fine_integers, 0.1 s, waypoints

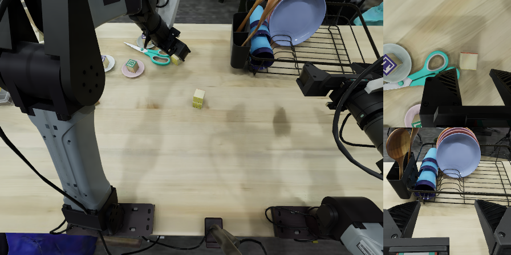R 309 -244 221, 97 1 -25, 1 -100 0, 92. L 506 120 66, 36 -29 -89, -65 -76 -1, 60. Camera 20 56 526, 41 1 -91, 2 -100 0
30858,-24421,22124,-24796,-120,-19110,9250,50633,11997,6629,27339,-10109,6690,5958

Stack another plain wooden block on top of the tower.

30875,-24430,22179,-24905,-54,-19100,9240,50813,11878,6866,26852,-10430,6604,6004
